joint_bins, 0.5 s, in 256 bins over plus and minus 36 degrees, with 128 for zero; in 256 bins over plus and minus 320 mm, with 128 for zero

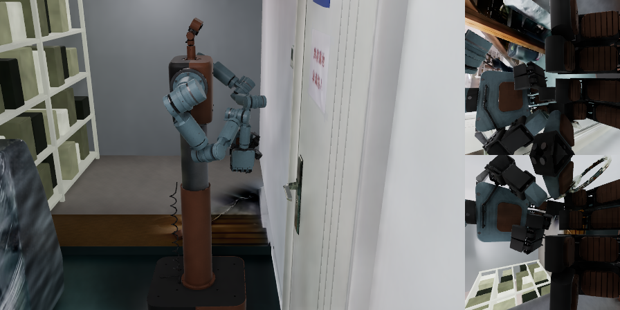R joints 121 -108 32 85 25 -112 -30, 262 -27 1012, -1 100 0, 46 0 89, 4, tips -72 -84 97, -69 -99 104, -43 -99 94, -14 -82 61, 5 -92 52. L joints -144 -106 -22 61 -46 -107 34, 255 -6 1016, -10 -98 -20, -44 22 -87, 0, tips -71 88 94, -67 101 100, -38 89 78, -12 82 61, 8 92 54. Torso joints 325. Base. Camera 180 -2095 1792, 1 94 -34, 100 -1 0

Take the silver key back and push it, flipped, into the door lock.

126 129 127 129 127 129 128 0 128 128 128 128 128 128 129 133 122 128 128 128 128 128 128 129 129 128 130 128 128 127 42 128 126 130 127 131 130 124 142 139 128 128 128 128 128 128 128 128 128 128
